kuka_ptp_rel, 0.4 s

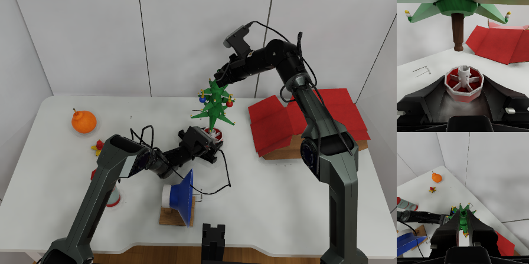R joints 18 124 -129 29 62 -38, 513 -39 292, 41 60 -69, 79 -60 -6, 13. L joints -25 150 -78 21 -54 -7, 495 -22 17, 69 -68 -25, -70 -71 -1, 75. Camera -235 9 980, 62 1 -79, 2 -100 0

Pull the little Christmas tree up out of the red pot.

R: PTP_REL {A1 -0.07, A2 -0.06, A3 0.07, A4 0.05, A5 0.03, A6 -0.07}
R: GRIP(0.0)
L: PTP_REL {A1 2.20, A2 -0.64, A3 -1.08, A4 3.16, A5 1.22, A6 -1.88}
L: GRIP(33.8)
